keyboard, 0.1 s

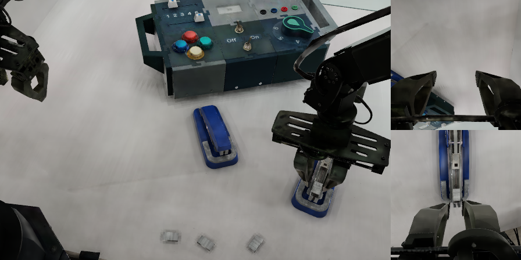R 186 506 286, 8 99 -11, 88 -12 -46, 18. L -258 404 390, 7 98 17, -90 -2 44, 68. Camera 567, 0 80 61, 100 0 0

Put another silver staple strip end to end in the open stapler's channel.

R> a18 r1 s13 i2 e3 j1 z9
